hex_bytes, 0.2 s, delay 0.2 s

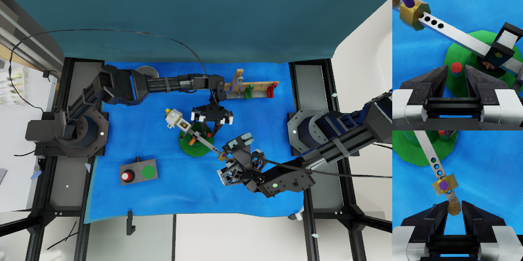R 139 660 51, -19 91 38, 89 0 46, 18. L 63 714 155, -9 64 -77, -99 0 11, 24. Camera 772, 2 97 23, 100 -2 0

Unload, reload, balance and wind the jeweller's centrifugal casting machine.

800800800800800800F0F80080480080F7FC80FEE0
